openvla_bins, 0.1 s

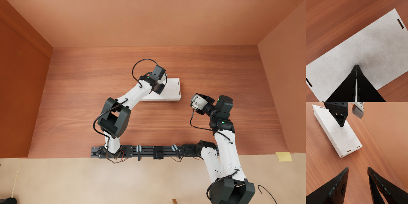R 241 -23 769, -39 -54 75, 52 -80 -30, 44. L 30 -95 879, 22 -3 98, 84 51 -17, 0. Camera 878, 0 -30 -95

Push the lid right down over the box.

129 131 127 117 128 138 118 128 128 128 128 128 128 0
